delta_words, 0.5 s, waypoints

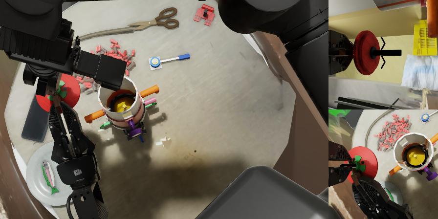R -229 670 199, -25 97 6, -22 1 -98, 12. L -218 701 159, -29 -28 92, -95 -1 -30, 12. Camera 1005, 0 98 22, 100 0 0

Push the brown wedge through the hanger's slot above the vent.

R right 1 near 4 tipnear 1 close 12 L left 2 away 5 close 12
